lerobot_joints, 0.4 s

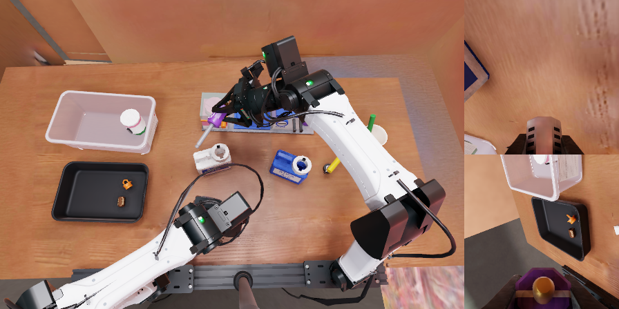R joints 26 109 105 -47 -50 58, 371 61 279, 4 86 -51, -23 -49 -84, 27. L joints -55 73 46 -59 -23 47, 170 120 107, 37 16 -91, -91 23 -33, 20. Camera 68 36 801, 35 0 -94, -3 -100 -1
{"right_j1.pos": 25.6, "right_j2.pos": 108.6, "right_j3.pos": 104.5, "right_j4.pos": -47.3, "right_j5.pos": -50.1, "right_j6.pos": 58.0, "right_grip.pos": 29, "left_j1.pos": -55.4, "left_j2.pos": 72.5, "left_j3.pos": 46.2, "left_j4.pos": -59.0, "left_j5.pos": -23.2, "left_j6.pos": 47.1, "left_grip.pos": 21}

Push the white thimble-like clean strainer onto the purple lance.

{"right_j1.pos": 25.6, "right_j2.pos": 110.0, "right_j3.pos": 104.9, "right_j4.pos": -47.8, "right_j5.pos": -51.8, "right_j6.pos": 58.4, "right_grip.pos": 0, "left_j1.pos": -47.4, "left_j2.pos": 46.0, "left_j3.pos": 40.2, "left_j4.pos": -47.3, "left_j5.pos": -24.4, "left_j6.pos": 42.4, "left_grip.pos": 0}
